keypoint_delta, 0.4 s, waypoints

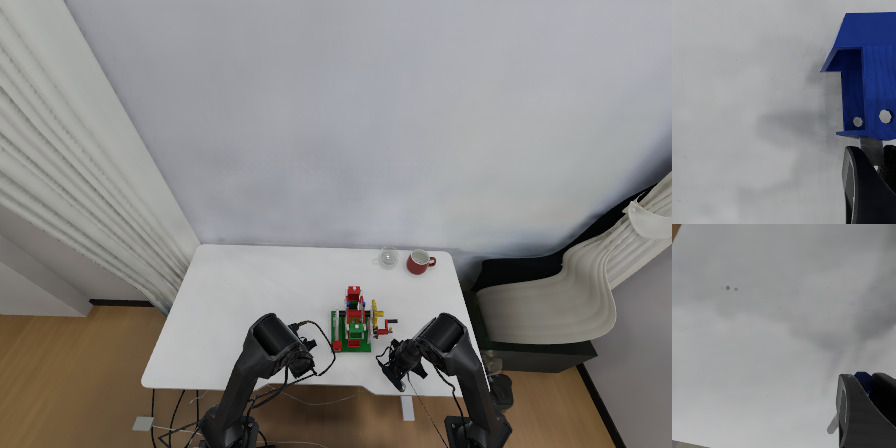R 286 1056 302, 35 89 28, -63 0 78, 10. L -128 1039 328, -22 86 45, 90 0 44, 11. Camera 1103, 2 75 66, 100 -2 0

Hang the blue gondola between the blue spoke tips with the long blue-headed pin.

R501496499497500506510500491 L500497497490501494510500503
